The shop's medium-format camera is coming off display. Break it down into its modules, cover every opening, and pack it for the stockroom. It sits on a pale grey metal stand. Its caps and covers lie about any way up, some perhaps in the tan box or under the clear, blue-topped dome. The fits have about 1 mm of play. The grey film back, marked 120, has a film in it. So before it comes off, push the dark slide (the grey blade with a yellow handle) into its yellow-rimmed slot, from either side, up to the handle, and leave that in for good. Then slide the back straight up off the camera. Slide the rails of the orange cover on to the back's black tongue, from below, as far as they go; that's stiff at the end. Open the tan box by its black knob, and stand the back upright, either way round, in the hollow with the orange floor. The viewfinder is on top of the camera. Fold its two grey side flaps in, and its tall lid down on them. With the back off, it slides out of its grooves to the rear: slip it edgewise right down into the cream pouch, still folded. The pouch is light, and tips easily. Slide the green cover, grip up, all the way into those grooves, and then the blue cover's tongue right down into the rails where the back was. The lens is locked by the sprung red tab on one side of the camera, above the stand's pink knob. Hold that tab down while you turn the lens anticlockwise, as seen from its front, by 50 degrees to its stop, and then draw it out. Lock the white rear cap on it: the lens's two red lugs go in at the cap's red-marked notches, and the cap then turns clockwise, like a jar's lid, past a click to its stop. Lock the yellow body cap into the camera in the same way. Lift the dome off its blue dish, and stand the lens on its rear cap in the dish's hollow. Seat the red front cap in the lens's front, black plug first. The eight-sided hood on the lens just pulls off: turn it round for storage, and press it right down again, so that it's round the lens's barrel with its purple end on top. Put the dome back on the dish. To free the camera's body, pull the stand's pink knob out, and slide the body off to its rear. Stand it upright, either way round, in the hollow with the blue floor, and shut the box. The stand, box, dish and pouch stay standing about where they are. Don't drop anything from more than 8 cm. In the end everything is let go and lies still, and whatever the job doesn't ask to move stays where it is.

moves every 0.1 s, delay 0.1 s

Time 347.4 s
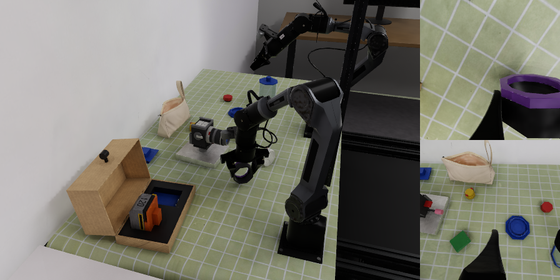C531 R545631596437575521534502594069 L531676486498597523598497519061

R499496500 L498508501
R499496500 L498506501
R499497500 L498504501
R499498500 L498503502
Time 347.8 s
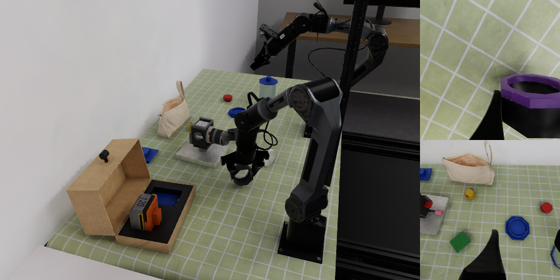C531 R545630597436574521533502594069 L531678485498597523598498519061

L498503502
L498503502
L498503502
L498503502
L498503502
L498502502
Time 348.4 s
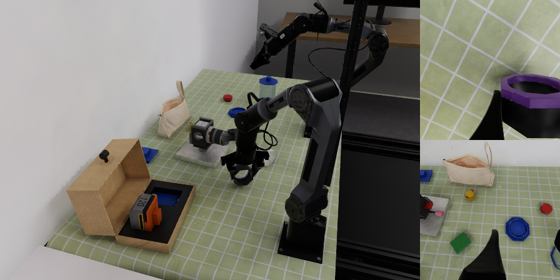C531 R545630597436574521534502594069 L530678485498597523598498519061

L499501501
hold
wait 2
L499503501
L498506501
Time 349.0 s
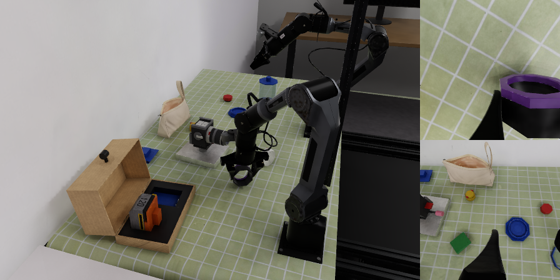C531 R545630596436574521534502594069 L530679486497597522598498518061

L498506501501499500490
L499507501
L500507500
L500507500
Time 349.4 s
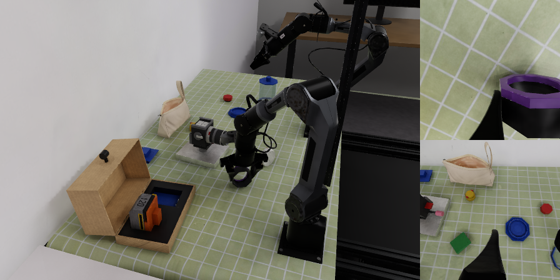C531 R545630596436574521534502594069 L530681486497597523598499518061

L500507500
L500505500
L500500500500500500490
L500500500
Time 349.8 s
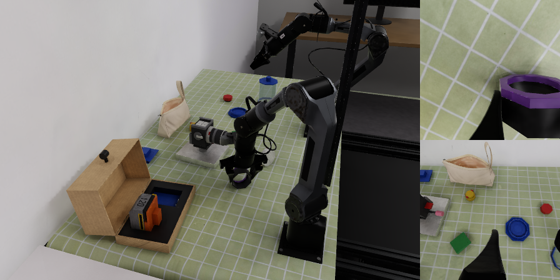C531 R545630596436574521534502594069 L529682486496597524598499519061

hold
hold
R487500492500496502500 L500500500500500500514
R474500484500493504500 L500500499500500500512
R474501485500493504500 L500500499500500500510
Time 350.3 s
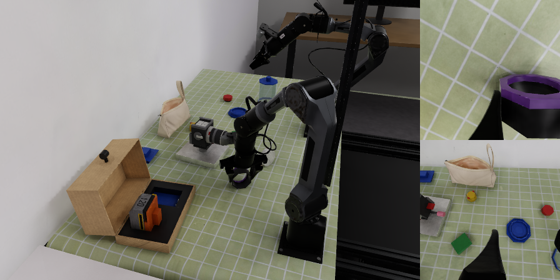C531 R543629595434572520531503595069 L529682486496597524598499519067

R478508483504489501500 L501488497
R482514479509485497500 L502475493
R487518478512482495500 L495466501501497501500
R493521481515482493500 L488462510502494501500
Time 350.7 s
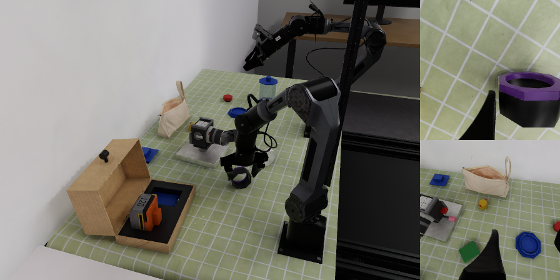C531 R536628590429569515521501598069 L530679486496597524598499519072

R497520488512486493500 L487471512502494501500
R500518491511488494500 L483475518503492502505
R501516492510488494500 L480478522503491502505
R501517491511488494500 L476479527504489502500
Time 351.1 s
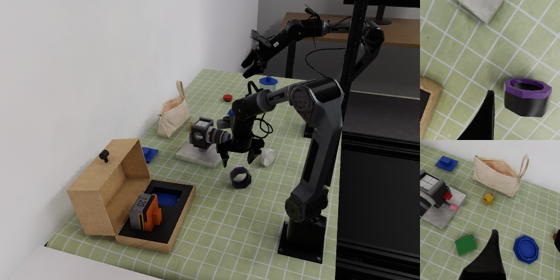C531 R533632585430570512503486599069 L525669492492596527597501525075

R501515494509491495500 L482486519502491501500
R502516493511489495500 L483486520502491501500
R502517491513486494500 L481484523503490501500
R502515492511488494500 L484485520503491501500
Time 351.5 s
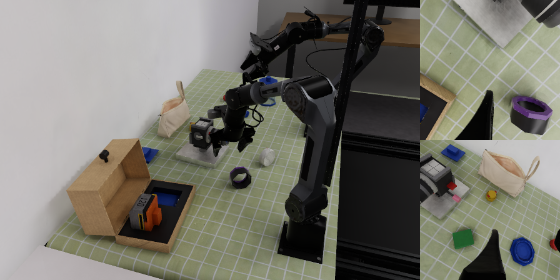C531 R533634582430571512491476597069 L518664500487595529594502535076

R503515491513487495500 L483484522503490501505
R503516490514485495500 L481484525503489501505
R503515493512488495500 L486487519503491501500
R503513492513486496500 L485486520503490501500
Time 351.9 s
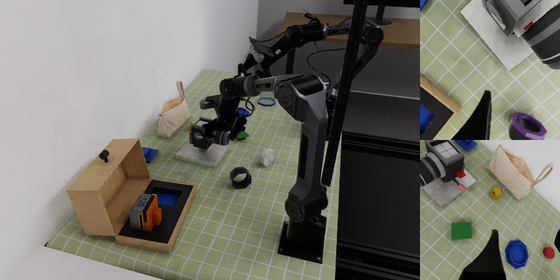C531 R533635579431572511477464590069 L512659509482593532589502545081

R503513489514484496500 L483485522504489501500
R503514486517481497500 L480484526504487502506
R503513485518480497500 L480484525505487502506
R502512484518480498500 L482486523504487501506
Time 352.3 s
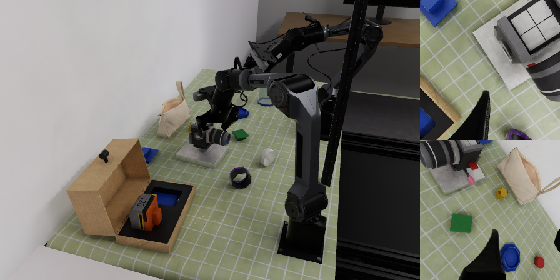C531 R532637574431571509461452578069 L506655517476591534583501556085

R502511484517480499500 L483487522504487500500
R502510482517479500500 L485490519504487500500
R502510481517479501500 L487492517504488500500
R501509480517479501500 L488493515503488500505
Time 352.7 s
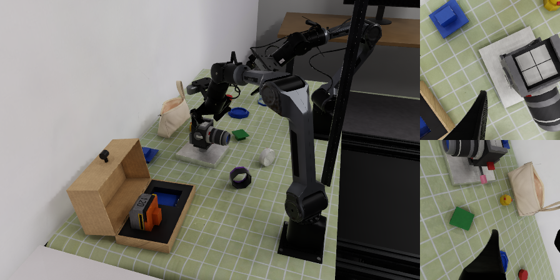C531 R531638568428570506446439558069 L500652525470589534574499567089

R501508479517479502500 L488493515503489500505
R501507477516479502500 L490496512502489500505
R501509476516479502500 L491499510502490500500
R501509475516479502500 L492501508501490499500
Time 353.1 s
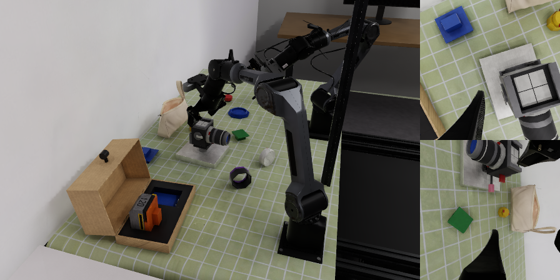C531 R530637559425566500438429532069 L496651531466588533566497575095

R501511473516479502500 L493502507501491499500
R502512472516479502500 L494501506501491499500
R502513471515479502500 L494501505501492499500
R502514469516478502500 L496504503499493499500
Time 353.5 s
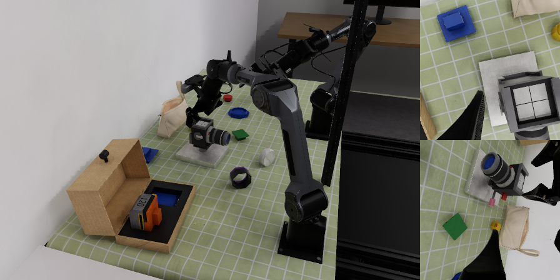C531 R530637549422563492437423509069 L494653533464588531559496581095

R502514468516478502500 L498507500498493499500
R502515468516479502500 L499509498497494499500
R502516468516479503500 L499509497498495498500
R501517467517480503500 L499507497498495498500
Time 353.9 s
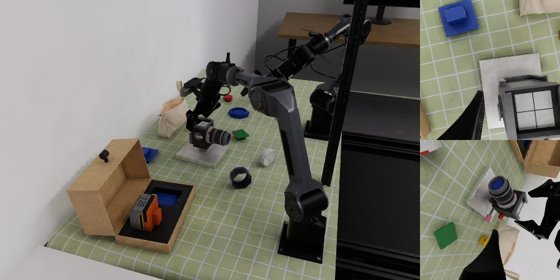C531 R530639536423561482443421479069 L493657535463589527553496585095

R500517467518480503500 L499506497498495499500
R498519469519481502500 L500505497498496499500
R495520470520482502500 L500505498498496499500
R489523475523485502500 L500504498498497499500
